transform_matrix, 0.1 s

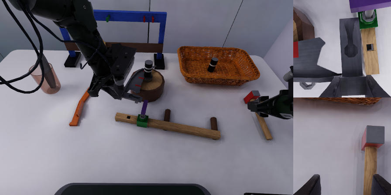R 276 -371 76, 64 8 -77, 10 -99 -2, 49. L 297 53 98, -10 -32 -94, -97 25 1, 24. Camera -19 -18 439, 65 -3 -76, 0 -100 3
right matrix: 0.764 0.101 0.637 0.276 0.064 -0.995 0.080 -0.371 0.642 -0.020 -0.767 0.076; gripper: 0.049
left matrix: -0.233 -0.968 -0.097 0.297 -0.912 0.252 -0.324 0.053 0.338 0.013 -0.941 0.098; gripper: 0.024

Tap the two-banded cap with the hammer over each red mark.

right matrix: 0.790 0.021 0.612 0.265 0.018 -1.000 0.011 -0.401 0.612 0.002 -0.791 0.071; gripper: 0.050
left matrix: -0.231 -0.968 -0.096 0.314 -0.912 0.250 -0.325 0.050 0.339 0.012 -0.941 0.099; gripper: 0.000
